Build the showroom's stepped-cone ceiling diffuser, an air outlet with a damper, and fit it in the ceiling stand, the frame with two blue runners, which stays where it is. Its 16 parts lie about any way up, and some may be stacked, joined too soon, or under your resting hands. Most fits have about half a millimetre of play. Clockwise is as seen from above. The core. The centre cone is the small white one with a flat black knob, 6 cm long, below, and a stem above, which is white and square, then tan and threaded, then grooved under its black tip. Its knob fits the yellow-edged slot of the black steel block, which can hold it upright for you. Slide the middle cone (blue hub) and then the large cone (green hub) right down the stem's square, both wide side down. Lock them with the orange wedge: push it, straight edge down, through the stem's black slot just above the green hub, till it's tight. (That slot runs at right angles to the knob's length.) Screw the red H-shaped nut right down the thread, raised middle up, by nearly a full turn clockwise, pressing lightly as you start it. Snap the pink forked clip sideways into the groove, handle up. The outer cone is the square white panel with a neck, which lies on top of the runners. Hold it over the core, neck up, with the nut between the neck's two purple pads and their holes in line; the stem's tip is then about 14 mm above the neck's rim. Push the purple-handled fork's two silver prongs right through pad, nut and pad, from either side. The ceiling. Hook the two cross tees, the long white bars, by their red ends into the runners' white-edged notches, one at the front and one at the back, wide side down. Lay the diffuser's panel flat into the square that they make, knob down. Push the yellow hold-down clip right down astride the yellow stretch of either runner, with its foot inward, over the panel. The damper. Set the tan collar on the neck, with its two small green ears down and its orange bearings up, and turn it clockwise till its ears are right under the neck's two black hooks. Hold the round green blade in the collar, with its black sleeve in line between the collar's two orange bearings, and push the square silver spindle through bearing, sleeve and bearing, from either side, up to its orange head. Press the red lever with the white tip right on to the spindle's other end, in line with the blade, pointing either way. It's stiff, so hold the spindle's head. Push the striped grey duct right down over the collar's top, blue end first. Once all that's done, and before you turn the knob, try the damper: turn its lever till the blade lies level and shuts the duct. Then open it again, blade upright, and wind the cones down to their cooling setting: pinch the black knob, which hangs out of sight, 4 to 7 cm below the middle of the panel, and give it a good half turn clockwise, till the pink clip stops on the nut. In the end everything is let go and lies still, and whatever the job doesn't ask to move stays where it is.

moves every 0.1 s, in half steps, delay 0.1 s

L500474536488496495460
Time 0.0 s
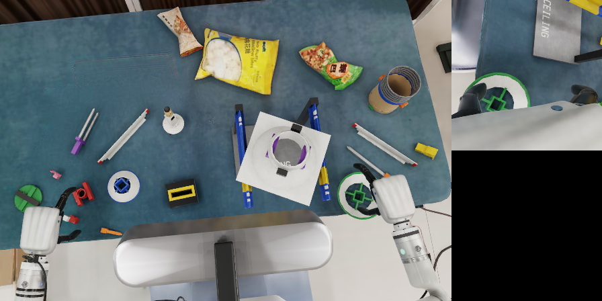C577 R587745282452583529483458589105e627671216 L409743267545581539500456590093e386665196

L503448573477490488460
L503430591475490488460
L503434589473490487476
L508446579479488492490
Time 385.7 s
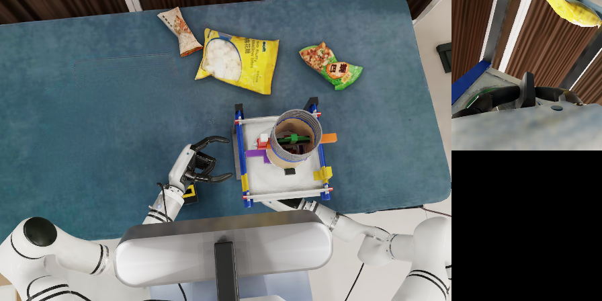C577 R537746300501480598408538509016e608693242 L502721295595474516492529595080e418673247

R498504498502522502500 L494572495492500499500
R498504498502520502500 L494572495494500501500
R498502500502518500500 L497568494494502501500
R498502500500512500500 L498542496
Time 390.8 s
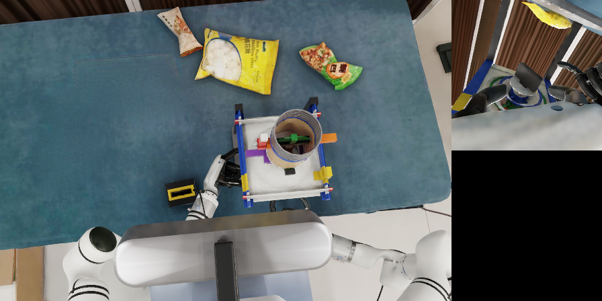C577 R544753276477487596409538483053e611693238 L523749298594477524486537592080e439697244

R518498478496478500500 L534498501498494500500
R523502472492474499500 L531496507500492500500
R520500478494478497500 L532494501
R507498489498490500500 L526498503500496500500
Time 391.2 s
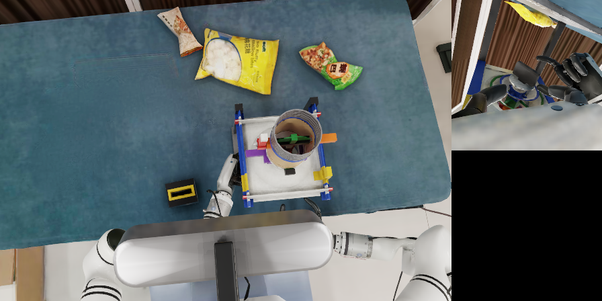C577 R548753272462492592413538468053e610692240 L530748298593476528483538591080e447699243

L522498506500494502500
L522498502e536492504
L516498500500496500500e533490507
L516498502
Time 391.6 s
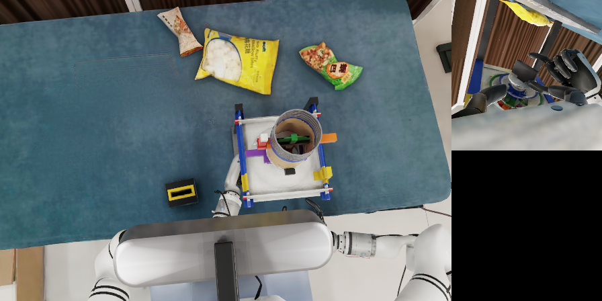C577 R548752272462492592413538467053e610692241 L534748299592476531479537590080e452699243

L512500499
L510498501500500500495
L512498503500500500495
L510498503500500500489e521486508
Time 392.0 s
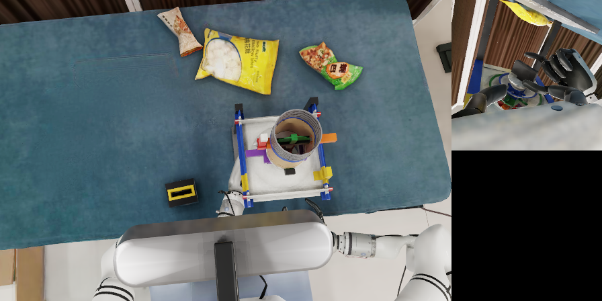C577 R548752271461492592413537467053e610692240 L536747300592476532479537590080e456698244

L508500501500500502489e521482510
L504498502502500502489
L500498502500500500489
L498500500500500500489
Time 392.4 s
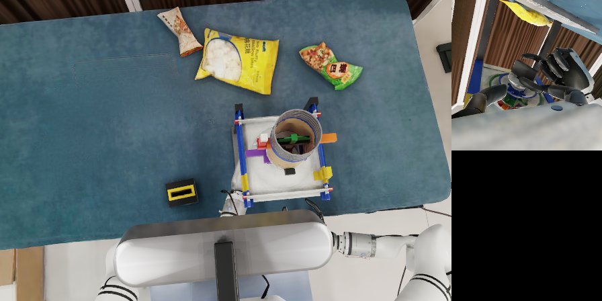C577 R548752271461492592413537467053e610692240 L537747300592476532479538590060e458696244

L498500500500500502489
L498500502500500502489
L500500502500500500489
L500500502500500500489
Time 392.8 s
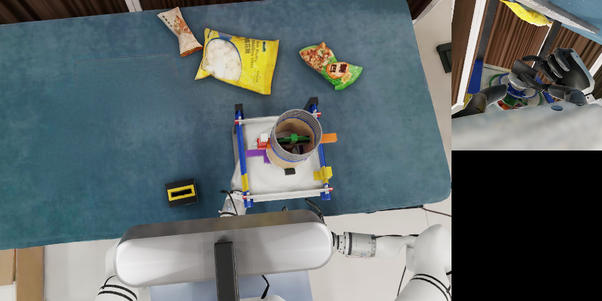C577 R548752271461492592413537467053e610692240 L537747300592476532478538590040e458696245

L500500500500500500489
L500500500500500500489
L500500500500500500489
L500500500500500500490
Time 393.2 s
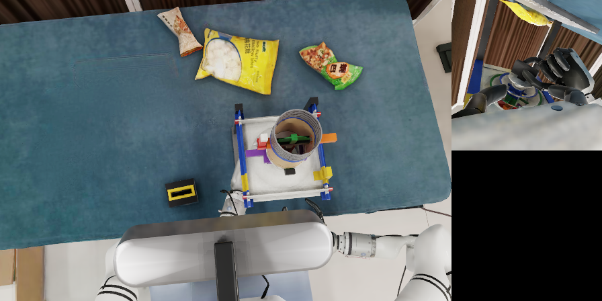C577 R548752271461492592413537467053e610692240 L537747300592476532478538590017e458696245

L500500500500500500493
L500500500500500500494
L500500500500500500495
L500500500500500500495
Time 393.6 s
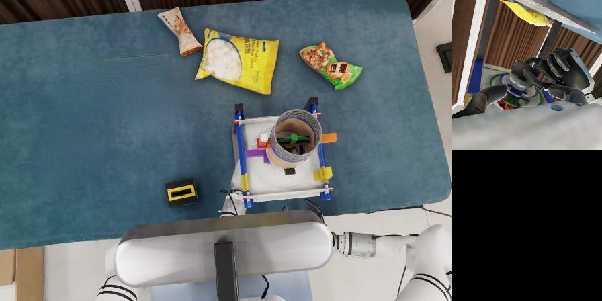C577 R548752271461492592413537467053e610692240 L537747300592476532478538590016e458696245

L500500500500500500505
hold
hold
hold
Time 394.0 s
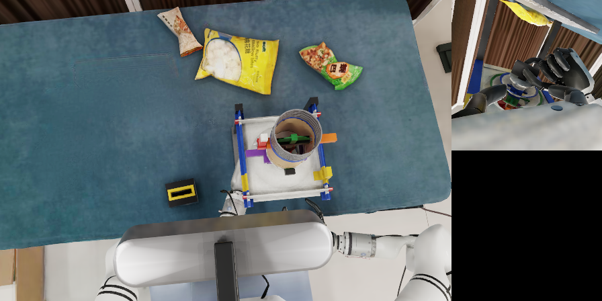C577 R548752271461492592413537467053e610692240 L537747300592476532478538590016e457696245

L500500500500514500500
L500500500500528500500
L493500505502532504500
L493500505501532506500
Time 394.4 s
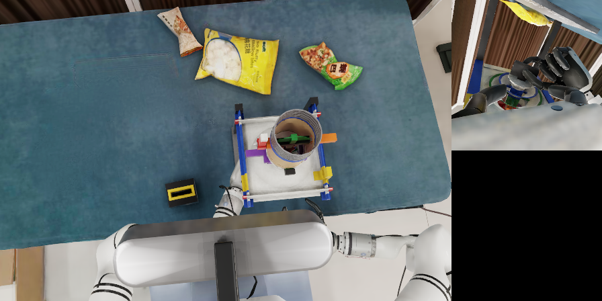C577 R548752271461492592413537467053e610692240 L537747299596476517493538592016e453692248

L496500504501534508500
L495500506501534508500
L493500505503534508500
L493502505503534508500
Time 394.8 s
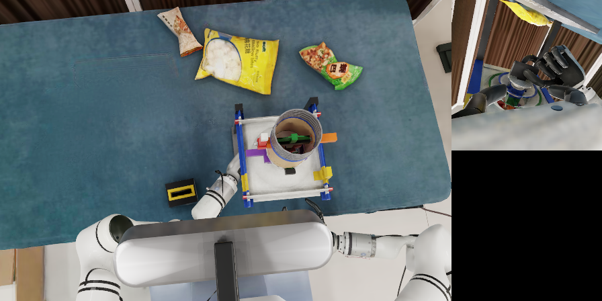C577 R548752271461492592413537467053e610692240 L537748299598480493514538591016e447686251

L493502505503534508500
L493502505505534509500
L493502505507534509500
L496502504509534509500
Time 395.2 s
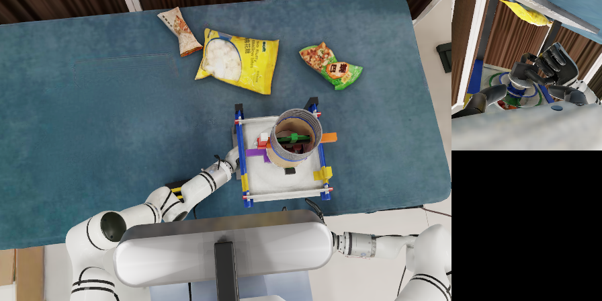C577 R548752271461492592413537467053e610692240 L537748299594483470534540585016e446684252

L500502502509536509500
L502502498509538507500
L504500496508524505500
L507500493506510503500
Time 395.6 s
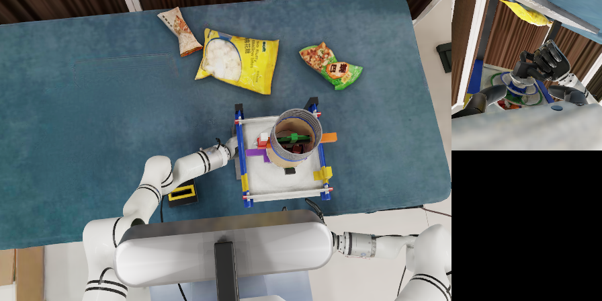C577 R548752271461492592413537467053e610692240 L536748300586488451550538578015e453686251

L502498496
hold
hold
R500500500500500500528 L500498498502500500514
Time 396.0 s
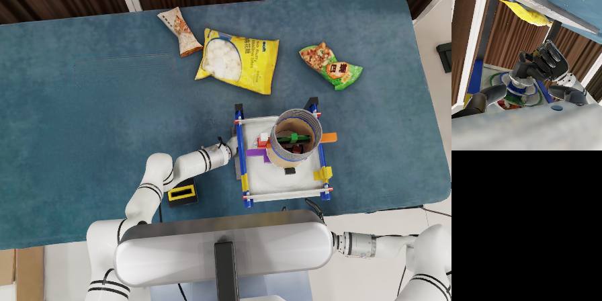C577 R548752271461492592413537467054e610692240 L536748300586488450550538578015e454687251

R500500500500498500528 L500498498502500500507
R500500500500498500514 L502498502
R500500500500500500505 L500498504
hold
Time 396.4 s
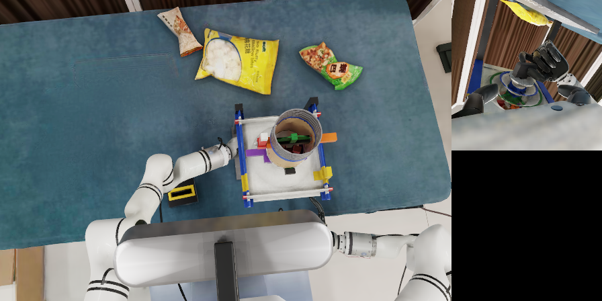C577 R548752271461491592414538467077e610692240 L536748299586489450550537578016e454686251

hold
L500498502500500500539
L500498502500500500539
L500500502500500500520
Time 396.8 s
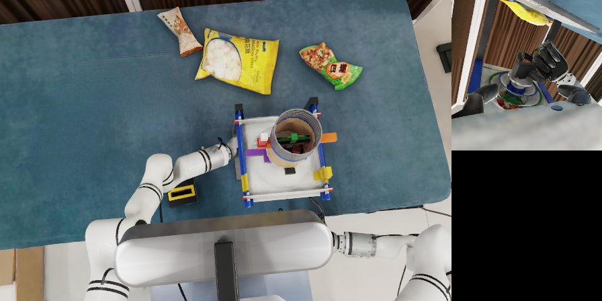C577 R548752271461491592413537467077e610692240 L537748299586488450550538578046e454686251

L500502500500500500506
hold
L500504496
hold
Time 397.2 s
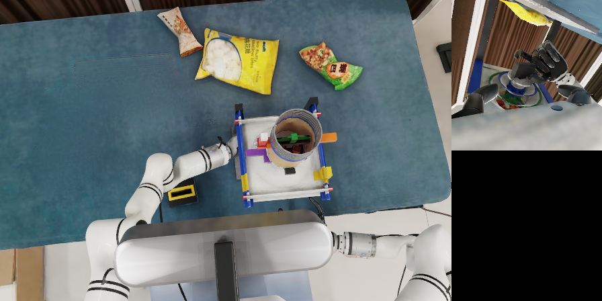C577 R548753271461492592413537467077e610692241 L537748300586488450550537578048e452685251

L477506506500486500500
L454508514500470500500
R489496529500496500500 L442504522494464497500
R478492556 L444502519494468497500
R473486568502494502500 L449508511496472498500
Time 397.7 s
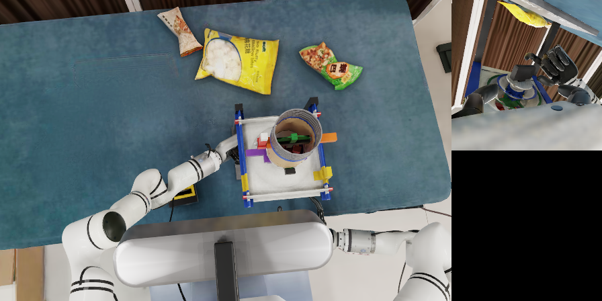C577 R547752277460492591414538465077e608692243 L528750301594490467535536587048e440682252

R472488564502492502500 L439504504494468495500
R469486565502492500500 L428502497495464493500
R478490544502494500500 L448498499493474491500
R483490532 L448492493495478491500
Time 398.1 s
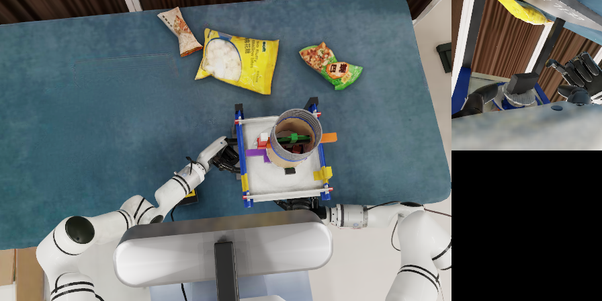C577 R542750289456492589416538462077e602693248 L516751301598486486518538591048e428684248

R483492528500494502500 L441488482499476492500
R483490530 L439492484497476490500
R484492523 L449494485499480492500
R486494519500496500500 L459494486501484494500
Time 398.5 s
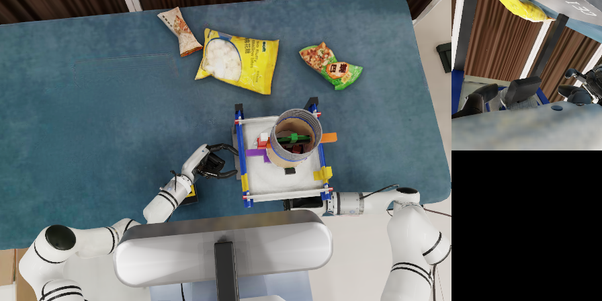C577 R539749295453492588417538459077e598695250 L505748297598480502505537593048e419686243

R490494517 L465496489499486494500
R491494511 L471498491498490496500
R491496507 L477498492498492498500
R493496507 L480498494500492498500e482510482
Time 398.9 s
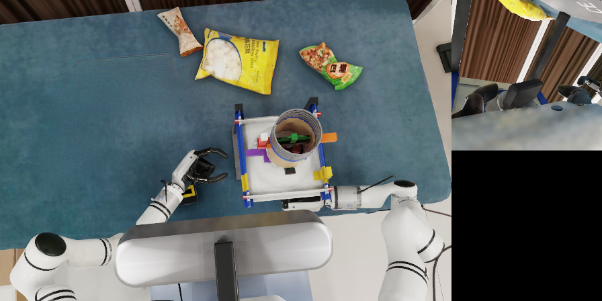C577 R538749297452492588417538458077e596696251 L501747296597477508501537593048e416687240

R495496508 L482500494500494498500e484510482
R495496506502498502500e488516497 L488500495498496498500
R493496507502498502495e486518497 L496500496
R491498507500498502495
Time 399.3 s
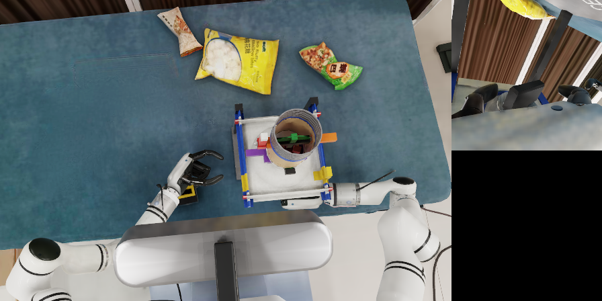C577 R537748299452491587417538458077e595697251 L499747295596476511498538593049e414688238

R493498507500498500489
R493496505500500500489
R498498502500500500489
R500500502500500500489e498506498
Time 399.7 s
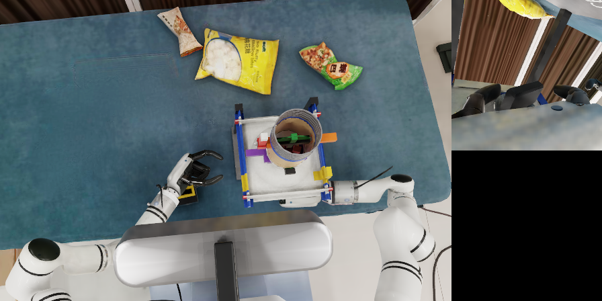C577 R536748300452492587418538458064e593699250 L498747295596476512498538593049e414688238

R500500500500500502489
R500500498500500502489
R498500498500500500489
R498500498500500500489
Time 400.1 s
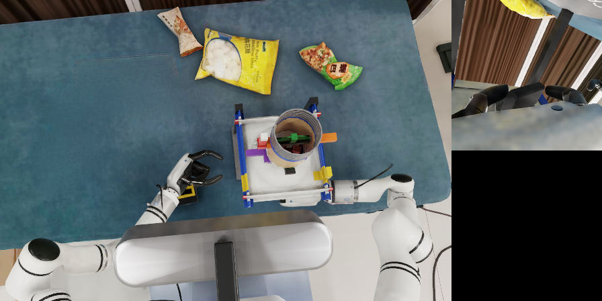C577 R536748300452491587417537458042e593700250 L498747295596476512498538593049e414688238

R500500500500498500489
R500500500500498500489
R498500496500500500489e504496502
R500500498498500500489e506492505
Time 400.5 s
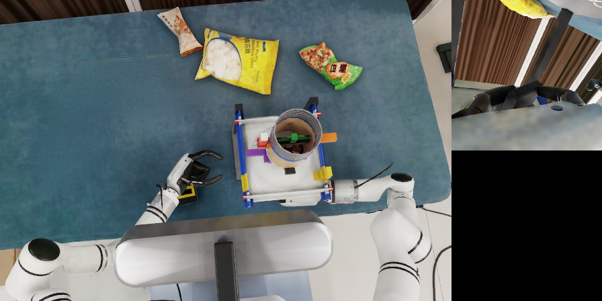C577 R536748300452492587417537458020e593700250 L498747295596476512498538593049e414688238

R502500500498500500492
R498500500500500500493
R498500498500500500495
R500500500500498500495
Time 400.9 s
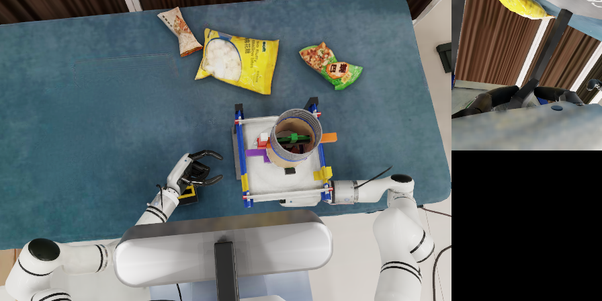C577 R536748300452492588417537458018e593699250 L498747295596476512498538593049e414688238

R500500500500498500505
R498500496e502498502
hold
hold
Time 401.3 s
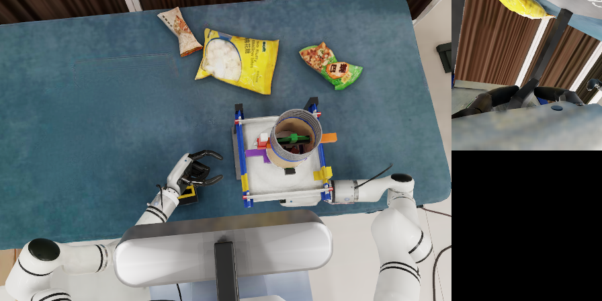C577 R536748300452492587417537458018e593700250 L498747295596476512498538593049e414688238

hold
hold
R500500500504510500500
R500500500506522503500
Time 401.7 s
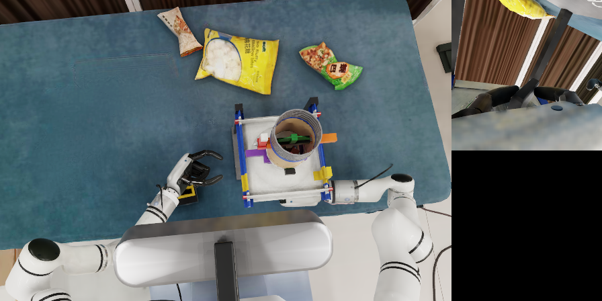C577 R536748300454490588416538461018e595698250 L498747295596476512498538593049e414688238

R500502500502526502500
R502502500502528502500
R502502500504526500500
R502502500504526500500
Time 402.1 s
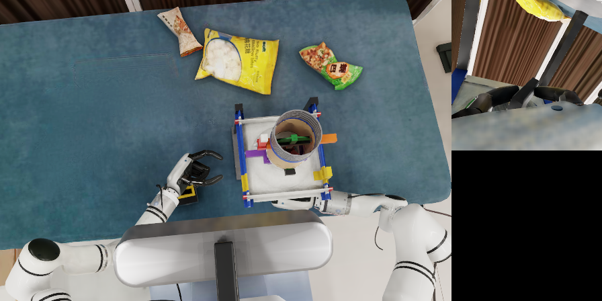C577 R536748300472486595410538479018e601692250 L498747295596476512498538593049e414688238

R502502498504526502500
R502502498504526502500
R502500498504526502500
R500502498504526502500
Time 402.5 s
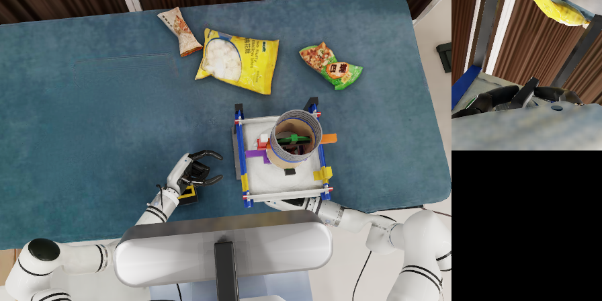C577 R536748301491482598408538498018e605693246 L498747295596476512498538593049e414688238

R498502498504526500500
R498500498504526500500
R496500496504526502500
R496500496506526503500
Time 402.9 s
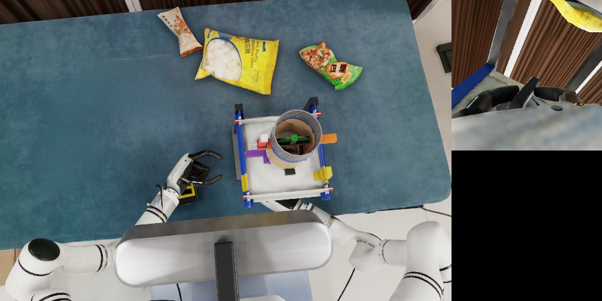C577 R537748301509478597409538518018e606697240 L498747295596476512498538593049e414688238

R496500496504526500500
R498500498502528500500
R496500498500528502500
R496500498500528504500
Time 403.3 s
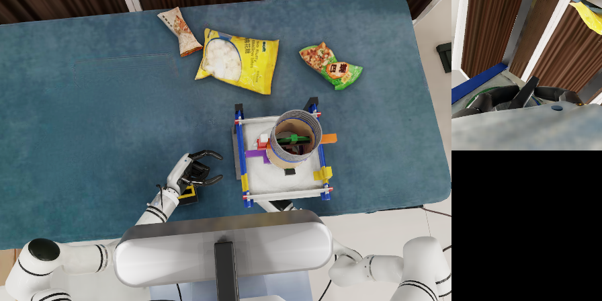C577 R537748300529475593415538537018e605704233 L498747295596476512498538593049e414688238

R496500498500516504500
R496500498
hold
hold
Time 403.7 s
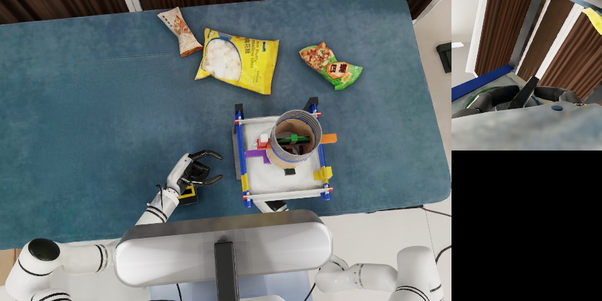C577 R537749300535476590417537542018e602709229 L498747295596476512498538593049e414688238

R500498500500508500500
R500500500500516500500
R498500500498518502500
R498500500500518502500
R500500500500500500500
